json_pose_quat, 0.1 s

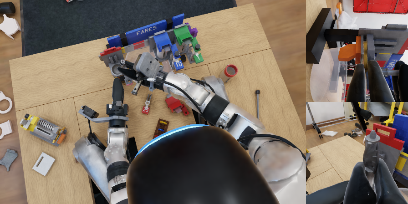R 368 19 337, 71 68 -20, 69 -72 -3, 10. L 350 49 273, 93 -38 2, -2 2 100, 5. Camera 118 34 942, 21 -9 -97, -38 -92 0
{"right": {"position": [0.368, 0.019, 0.337], "rotation": [0.246, -0.724, -0.277, -0.582], "gripper": 0.010}, "left": {"position": [0.350, 0.049, 0.273], "rotation": [0.597, 0.577, 0.393, 0.395], "gripper": 0.005}}

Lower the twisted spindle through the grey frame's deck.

{"right": {"position": [0.367, 0.019, 0.336], "rotation": [0.251, -0.725, -0.280, -0.578], "gripper": 0.000}, "left": {"rotation": [0.596, 0.577, 0.394, 0.396], "gripper": 0.000}}
